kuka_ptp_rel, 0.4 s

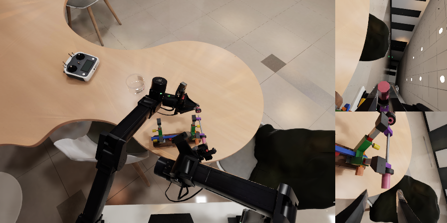R joints 62 96 76 -79 58 47, 267 -121 181, 70 -46 -54, 5 -73 69, 39. L joints -29 144 122 -2 73 -70, 453 -124 162, -21 -97 -13, 5 -14 99, 15. Camera 48 6 877, 48 -1 -88, -3 -100 -1

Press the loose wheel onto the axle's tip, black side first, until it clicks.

R: PTP_REL {A1 -0.06, A2 0.12, A3 -0.05, A4 0.10, A5 0.06, A6 0.22}
R: GRIP(40.5)
L: PTP_REL {A1 0.00, A2 0.40, A3 1.43, A4 -2.09, A5 -0.10, A6 1.06}
L: GRIP(0.0)
